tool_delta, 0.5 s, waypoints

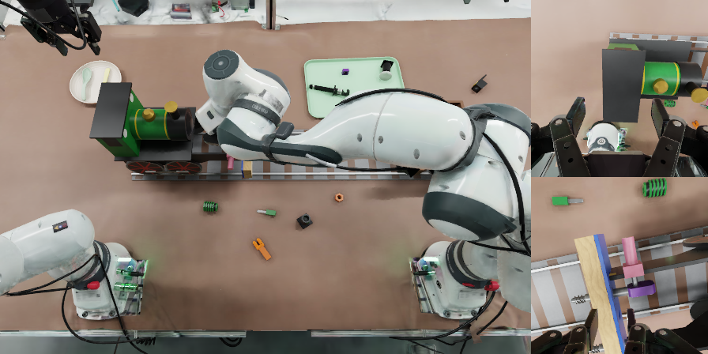R -82 824 441, 2 100 10, -99 0 17, 32. L -438 583 536, -1 100 -1, 100 1 4, 70. Camera 1039, -1 94 35, 100 1 0

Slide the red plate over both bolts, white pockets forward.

R325375506504504573499 L500500500500500500499
